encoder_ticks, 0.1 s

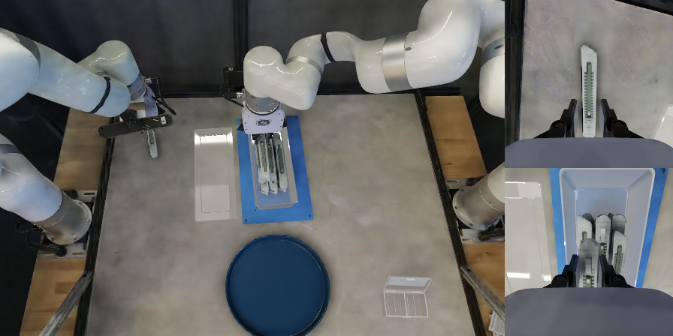R joints -10 29 -9 86 4 56 69, 180 25 112, 0 0 -100, 6 -100 0, 22. L joints 46 -9 7 22 -1 29 133, 261 348 56, 0 1 -100, 21 -98 -1, 26. Camera -323 60 978, 43 -1 -90, -3 -100 -1
1936,2379,1948,3025,2091,2684,2827,22,2567,1945,2130,2296,2040,2378,3566,26

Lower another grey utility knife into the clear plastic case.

1936,2389,1949,3013,2093,2665,2826,0,2566,1968,2130,2292,2033,2351,3571,44
